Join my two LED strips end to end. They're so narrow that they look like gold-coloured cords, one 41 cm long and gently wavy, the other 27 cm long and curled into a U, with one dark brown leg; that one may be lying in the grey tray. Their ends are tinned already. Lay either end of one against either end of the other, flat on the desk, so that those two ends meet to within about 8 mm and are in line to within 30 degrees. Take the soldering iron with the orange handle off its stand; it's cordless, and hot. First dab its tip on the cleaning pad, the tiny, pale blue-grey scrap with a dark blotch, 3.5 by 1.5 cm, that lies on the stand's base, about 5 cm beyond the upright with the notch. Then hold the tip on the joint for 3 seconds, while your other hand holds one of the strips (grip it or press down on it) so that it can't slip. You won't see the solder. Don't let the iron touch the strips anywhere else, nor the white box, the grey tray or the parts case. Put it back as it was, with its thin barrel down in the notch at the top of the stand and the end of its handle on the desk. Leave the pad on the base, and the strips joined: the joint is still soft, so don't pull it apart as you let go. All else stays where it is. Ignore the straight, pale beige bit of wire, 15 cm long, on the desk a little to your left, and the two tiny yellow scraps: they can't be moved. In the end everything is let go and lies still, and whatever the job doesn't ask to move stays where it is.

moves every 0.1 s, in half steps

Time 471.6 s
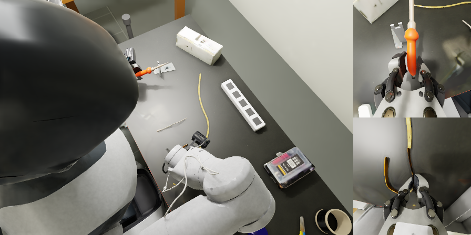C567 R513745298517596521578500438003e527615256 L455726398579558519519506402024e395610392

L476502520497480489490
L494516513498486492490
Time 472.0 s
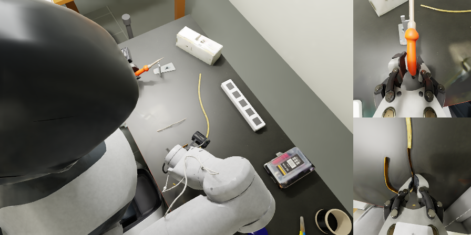C567 R513745298517596521578500438003e527615256 L453730401580554528531502405024e386618391

L508518510500490493490
L510514506500494496490
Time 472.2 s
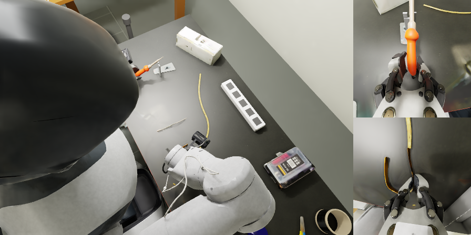C567 R513745298517596521578500438003e527615256 L453732402580553530534502406024e382622390

L509510505500496496490
L509508505500496496490
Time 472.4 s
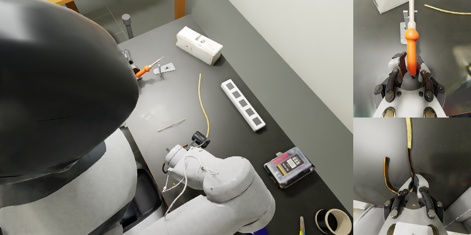C567 R513745298517596521578500438003e527615256 L454733402580552531536501407024e378625389

L509508505
L509508505499496497490
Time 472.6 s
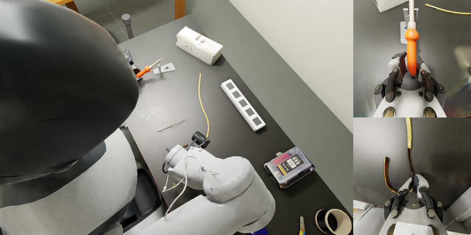C567 R513745298517596521578500438003e527615256 L454735402579552532537501407024e375628387

L509508505
L510504504500496496490
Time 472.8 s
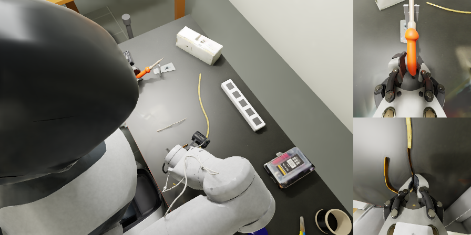C567 R513745298517596521578500438003e527615256 L454736402579552532537500407024e372630386

L509496505
L505494503
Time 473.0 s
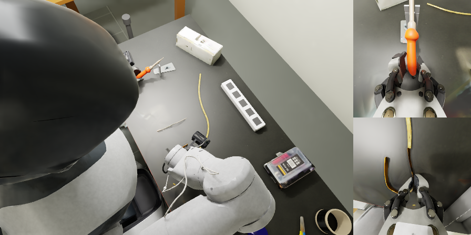C567 R513745298517596521578500438003e527615256 L455736403579551533539500408024e370632385

L505494503
L503496502
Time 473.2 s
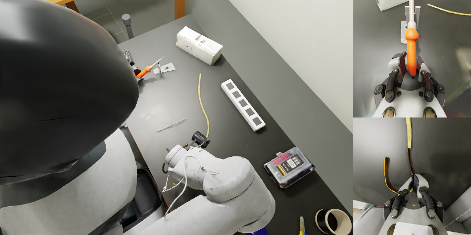C567 R513745298517596521578500438003e527615256 L455736403579551533539500408024e370632385

L503496502
L503498502
hold
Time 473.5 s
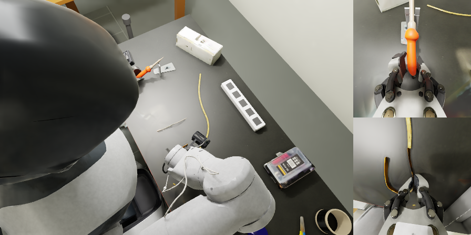C567 R513745298517596521578500438003e527615256 L455736403580550533539500408024e370632385

hold
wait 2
R500498500 L498506499502502501490
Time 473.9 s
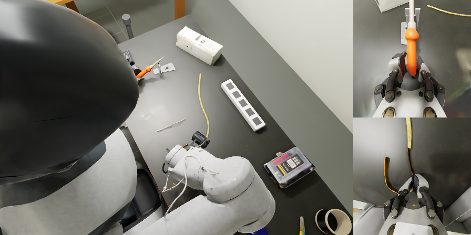C567 R513745298517596521578500438003e527615256 L455736403580550533538500408024e370632384

L497512498
R500498500500500500514 L496514500501502503490
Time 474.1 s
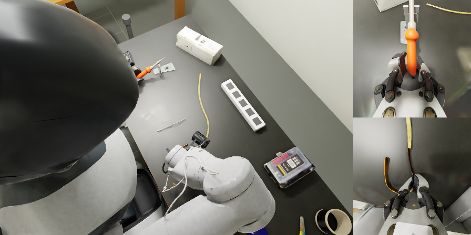C567 R513745298517596522578500438003e527615256 L455736403580550533537501407024e369634384

R500498500500500500513 L497514501
R500498500500500500511 L499510502
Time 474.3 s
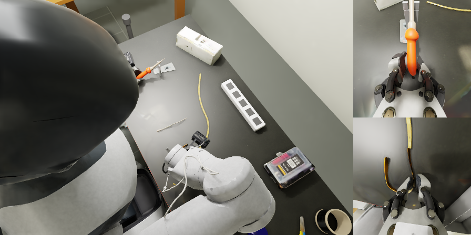C567 R513745298517596522578500438014e527615256 L455738403580551532537502407024e367635383

R500498500 L497512501
R500496500 L498512499
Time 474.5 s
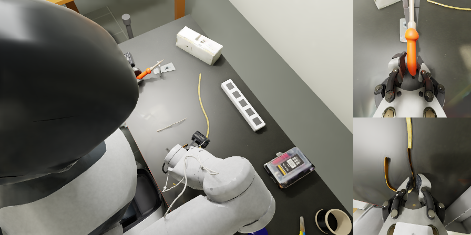C567 R513745298517596522578500438015e527615256 L455739403580551532537502407024e366637382

L498510499
L500506500
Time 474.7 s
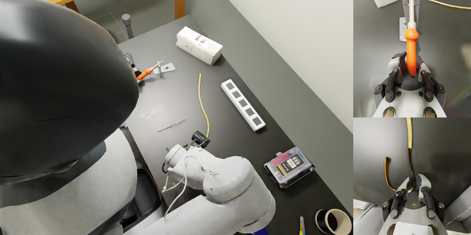C567 R513745298517596522578500438015e527614256 L455740403580551533537502407024e366638381

L500504500
hold
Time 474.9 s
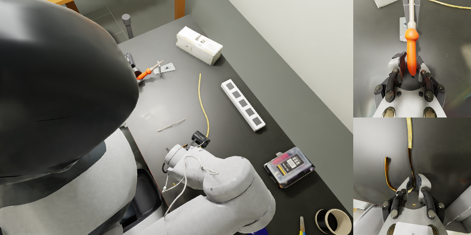C567 R513745298517596522578500438015e527614256 L455740403580551533537502407024e365638381

hold
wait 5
L500500500500500500528
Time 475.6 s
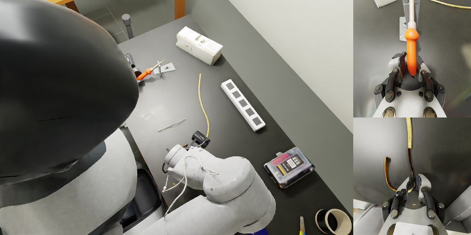C567 R513745298517596522578500438015e527614256 L455740403580551533537501407024e365638381

L500500500500500500528
L498500499500500500524
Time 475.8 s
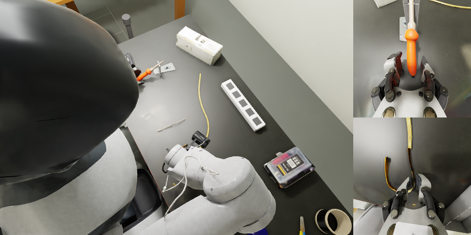C567 R513745298517596522578500438015e527614256 L455740403580551533537501407044e365638381

L498500499500500500507
hold
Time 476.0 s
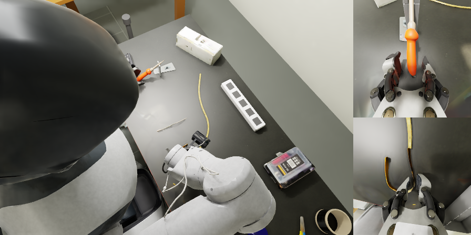C567 R513745298517596522578500438015e527614256 L455740403580551533537501407050e366638381

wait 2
R500486500 L500478500
R500472500 L500456500
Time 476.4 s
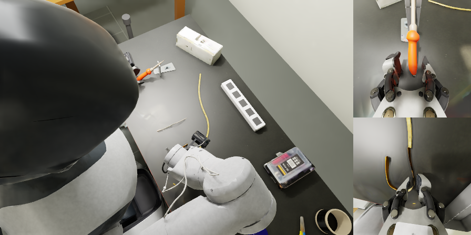C567 R513744298517596521578500438015e527614256 L454739403579551533538501408051e367636382

R503462499 L500442496
R506460499 L494442487
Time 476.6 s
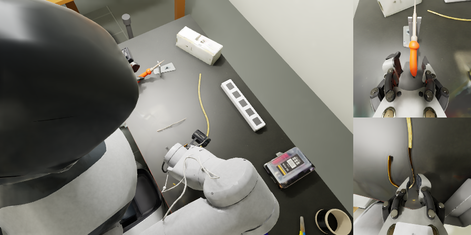C567 R513739298517596521578500438015e527609254 L455730404580549534539501408051e381623390

R512454496500500500506 L481442481500506504500e616408529
R517448492500500500506 L473436486
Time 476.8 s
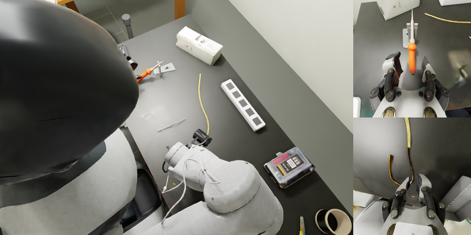C567 R514735297517596521578500438019e526605252 L453724402580550533537501407051e392615392

R521446492503500499510 L479448492
R521448492503500499507 L485462493
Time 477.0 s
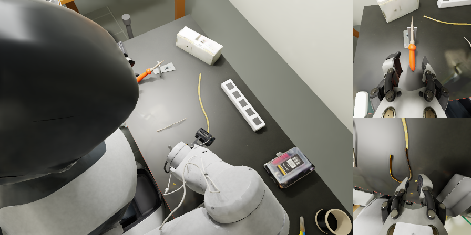C567 R516730296517596521578500438025e526601249 L451719401580551532537501407051e397609392

R515464495501500498507 L493480496
R510478499e504488479 L498494499
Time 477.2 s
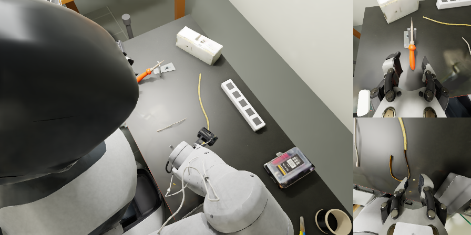C567 R517727295517596521578500438028e525598247 L450718401580551532537501407051e398607392

R504488498e506496483
R504488498
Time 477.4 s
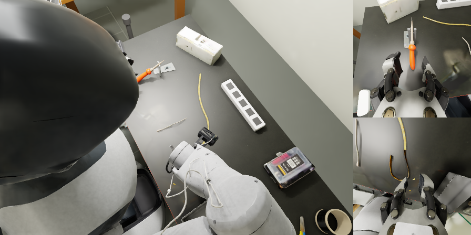C567 R517726295517596521578500438029e526598245 L450718401580551532537501407051e398607392

R503492499
R502496501
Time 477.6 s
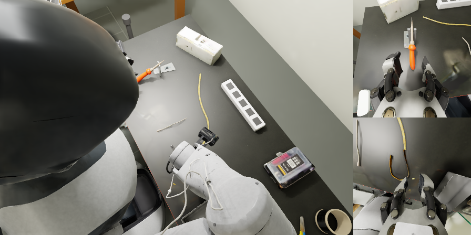C567 R518725295517596521578500438029e526597244 L450718401580551532537501407051e398607392

hold
hold
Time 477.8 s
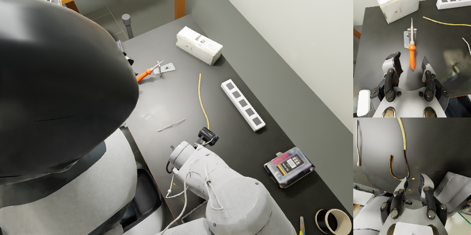C567 R518725295517596521578500438029e526597244 L450718401580551532537501407051e398607392

hold
hold
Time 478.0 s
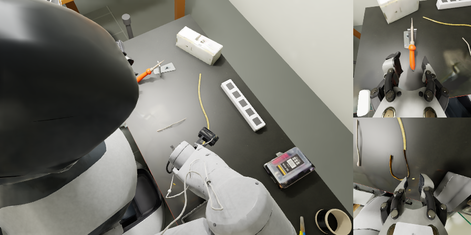C567 R518725295517596521578500438029e526597244 L450718401580551532537501407051e398607392

hold
hold
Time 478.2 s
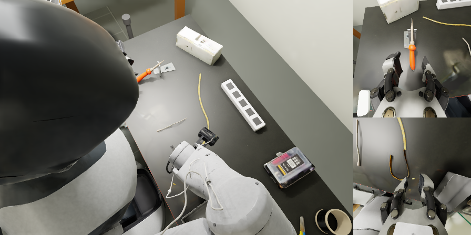C567 R518725295517596521578500438029e526597244 L450718401580551532537501407051e398607392

hold
hold
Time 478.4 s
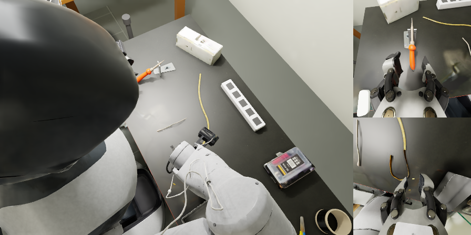C567 R518725295517596521578500438029e526597244 L450718401580551532537501407051e398607392

hold
hold
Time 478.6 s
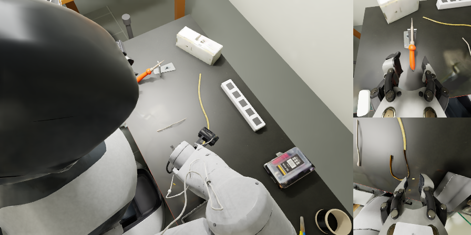C567 R518725295517596521578500438029e526597244 L450718401580551532537501407051e398607392

hold
hold
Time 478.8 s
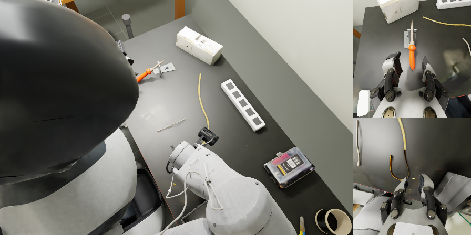C567 R518725295517596521578500438029e526597244 L450718401580551532537501407051e398607392

done
